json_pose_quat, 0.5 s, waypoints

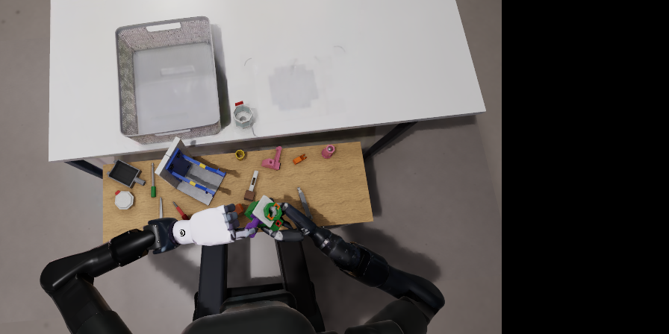R 267 -55 167, -1 91 42, 100 1 0, 17, tips -54 92 159, -59 132 171, -48 91 112, -66 101 104, -85 106 97. L 251 -27 226, -2 -88 -48, -13 -47 87, 24, tips -5 96 162, -6 147 169, 13 109 112, 26 107 111, 47 108 113. Camera 208 -24 1061, 22 -3 -97, -16 -99 -1
{"right": {"position": [0.267, -0.055, 0.167], "rotation": [0.598, -0.379, -0.386, -0.591], "gripper": 0.017, "thumb": [-0.054, 0.092, 0.159], "index": [-0.059, 0.132, 0.171], "middle": [-0.048, 0.091, 0.112], "ring": [-0.066, 0.101, 0.104], "little": [-0.085, 0.106, 0.097]}, "left": {"position": [0.251, -0.027, 0.226], "rotation": [0.511, 0.857, -0.059, 0.025], "gripper": 0.024, "thumb": [-0.005, 0.096, 0.162], "index": [-0.006, 0.147, 0.169], "middle": [0.013, 0.109, 0.112], "ring": [0.026, 0.107, 0.111], "little": [0.047, 0.108, 0.113]}}

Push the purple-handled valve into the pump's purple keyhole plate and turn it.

{"right": {"position": [0.268, -0.056, 0.167], "rotation": [0.597, -0.379, -0.386, -0.592], "gripper": 0.000}, "left": {"position": [0.239, -0.019, 0.230], "rotation": [0.511, 0.857, -0.059, 0.024], "gripper": 0.031, "index": [-0.006, 0.146, 0.169]}}
